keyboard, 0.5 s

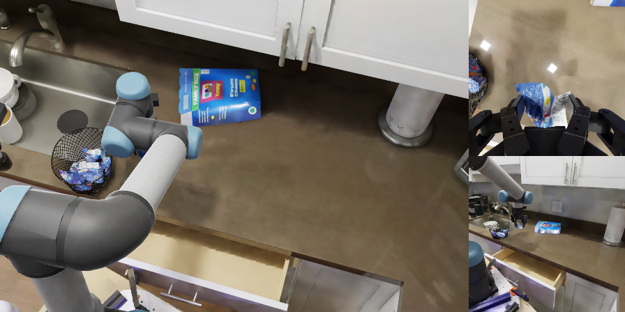R -238 1247 751, -1 100 -1, 99 1 11, 55. Camera 1371, 0 86 51, 100 0 0

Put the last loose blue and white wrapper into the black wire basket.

> a3 r4 e1 x17
